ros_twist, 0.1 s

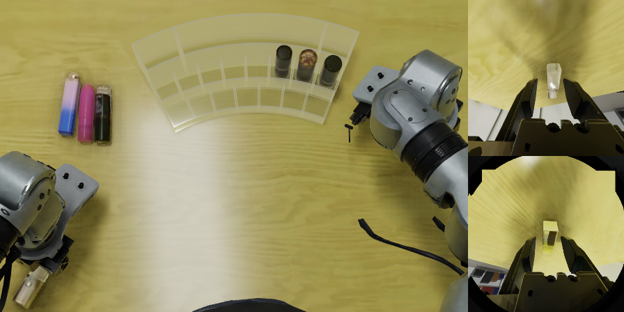R 281 -243 27, -20 -17 -97, 68 -73 -1, 40. L 205 233 25, -20 17 -97, -63 -78 -1, 40. Camera 107 14 954, 20 -3 -98, -12 -99 0

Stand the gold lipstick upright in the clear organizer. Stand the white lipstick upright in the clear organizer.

right_twist: {linear: {x: 0.000, y: 0.000, z: 0.000}, angular: {x: 0.00, y: 0.00, z: 0.00}}
right_gripper: {position: 0.040}
left_twist: {linear: {x: 0.002, y: 0.000, z: -0.004}, angular: {x: 0.00, y: 0.00, z: 0.00}}
left_gripper: {position: 0.040}
